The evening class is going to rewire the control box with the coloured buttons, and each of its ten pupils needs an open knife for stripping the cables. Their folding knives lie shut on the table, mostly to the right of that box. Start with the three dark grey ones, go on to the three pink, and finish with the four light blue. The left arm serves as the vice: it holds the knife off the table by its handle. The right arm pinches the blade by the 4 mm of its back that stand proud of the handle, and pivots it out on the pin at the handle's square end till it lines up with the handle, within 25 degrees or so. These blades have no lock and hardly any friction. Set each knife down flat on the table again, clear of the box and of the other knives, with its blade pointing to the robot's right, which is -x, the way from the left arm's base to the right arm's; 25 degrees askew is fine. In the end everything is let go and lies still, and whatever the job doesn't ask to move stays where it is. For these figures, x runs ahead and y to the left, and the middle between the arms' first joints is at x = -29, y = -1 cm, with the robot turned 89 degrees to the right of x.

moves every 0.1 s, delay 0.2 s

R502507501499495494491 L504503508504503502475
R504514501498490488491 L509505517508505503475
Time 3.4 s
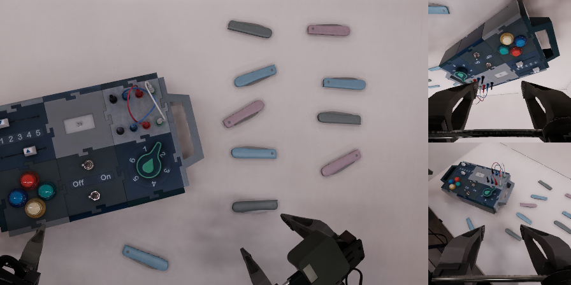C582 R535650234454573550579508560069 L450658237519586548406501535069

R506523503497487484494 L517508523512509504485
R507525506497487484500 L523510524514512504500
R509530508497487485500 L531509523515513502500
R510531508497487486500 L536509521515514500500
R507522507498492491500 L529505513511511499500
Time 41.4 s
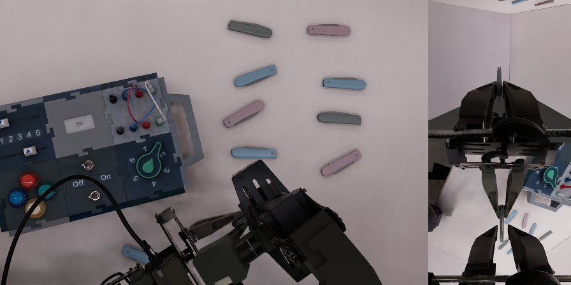C582 R532657240497600502447497584017 L531662237584501554446501584008

L499503500
R500502499 L499502500
R500503499
R500503499 L499502500
R500503499
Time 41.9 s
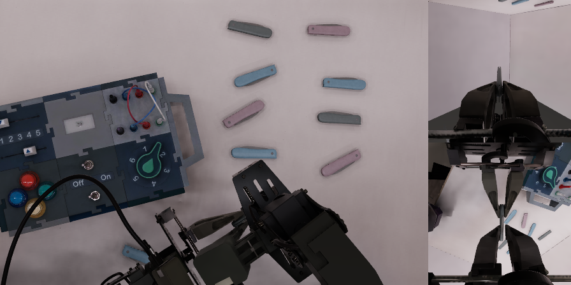C582 R532657241497600503447496584008 L531662237584501554446501584008

R501503500499500499495
R501503500499500499495 L499502501
R500503500
R500503500
R500503500
R500503500 L499502501
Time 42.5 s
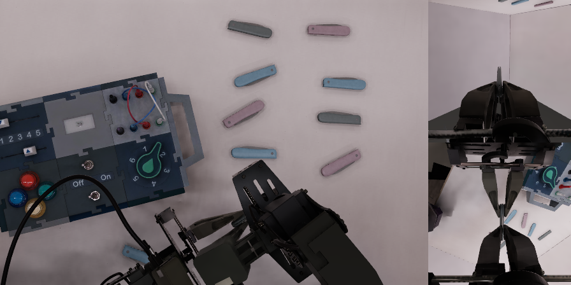C582 R533657240497600503447496584002 L531663237584501554446501584008

R500503500
R500503500
R500503500
R501503500
R500503500
R500502500
R500503500
R500503500
R500504500
R500503500
R501503500
R500503500
R500503500
R500503500
R500503500
R500503500
R500503500
R500503500
R500503500
R500503500
R500503500
R500503500
R500502500
hold
R501502500
R500501500499500500506
R500502500499500500506
R501501501500500500505
R500501500
L501498500
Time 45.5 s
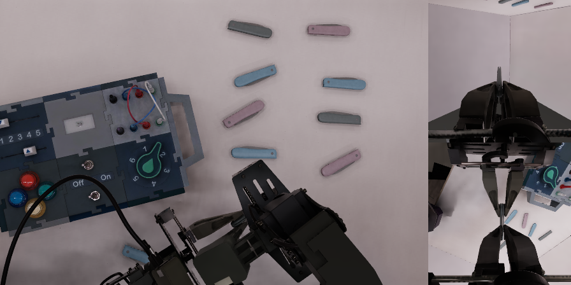C582 R533657240497600502447497584003 L531663237584502554446501584008

hold
R500501500499500500496
hold
hold
hold
hold
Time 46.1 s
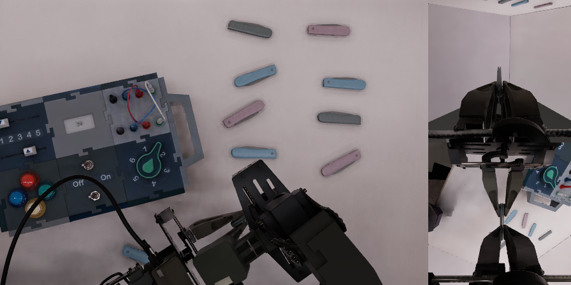C582 R532657241497600503447496584002 L531663237584502554446501584008

R500502500500500500508
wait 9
R500501498
hold
hold
hold
hold
R504499501
R507497503500500500500
R514492507502500501500
R521488512504501502500
R528489516505501500500
R534493519505502499508
R538500521503503497500
R539506521501503496500
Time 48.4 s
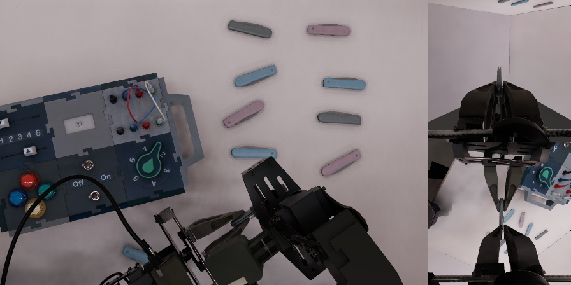C582 R535654242493600505445492583003 L531663237584502554446501584008

R534514518498502496508
R530519515497502495500 L500497499
R521522511495501496500
R514524507494500497500
R508526504493500498500
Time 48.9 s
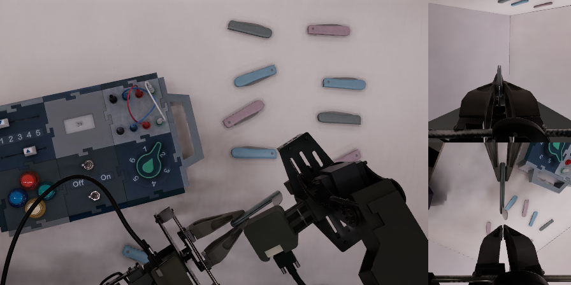C582 R548658250497600504446495584002 L531663237584501554446501584008

R505527502492500498500
R500524500493500498500
R497521498494500498500
R497514498496500498500
R497508498
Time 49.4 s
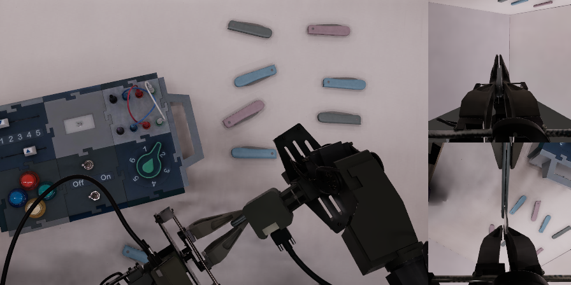C582 R550669251501600494446506584002 L531663237584501554446501584008

R497504499499499499519
R498501499499500500519
R500501499499500500511
R499500500
hold
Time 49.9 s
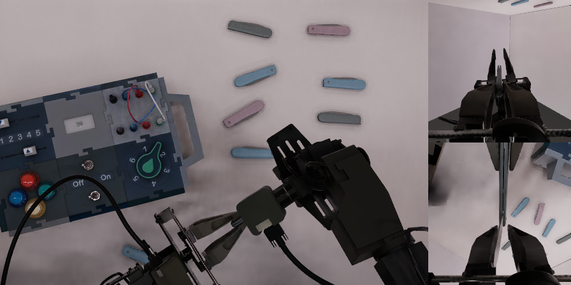C582 R549672251502600491446509584019 L531663237584502554446501584008

hold
hold
R498488499503500500527
R495478499505500501527
R488468495508500502516 L500501500482500490493
R482464492509500502500 L500501501465500480493
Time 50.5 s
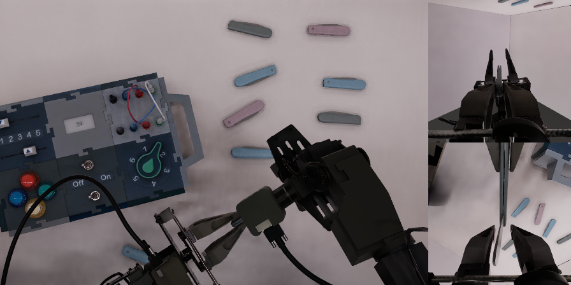C582 R549671250502600491446508584037 L531663237584502554446501584008

R485472493507500502500 L500499501469500482493
R482481491505499502500 L500500501469500482493
R481487491503500501500 L500501500467500481493
R479489490 L500500501468500481493
R483497491 L500500501470500482493
